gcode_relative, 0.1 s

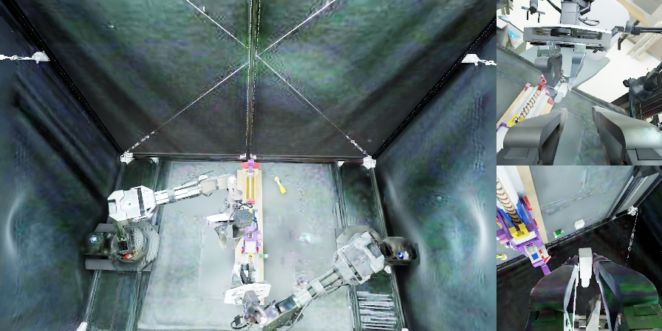R -112 35 232, 65 41 -64, -15 89 42, 11. L -39 62 286, -86 -1 -51, -26 86 43, 28. Camera -208 17 1216, 45 -1 -89, 2 -100 2

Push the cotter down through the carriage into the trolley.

T1 G91 G1 X-0.1 Y1.9 Z1.1 A0.0 B0.0 C0.3 S0.0
T2 G91 G1 X0.0 Y0.0 Z0.0 A0.0 B0.0 C0.0 S28.8
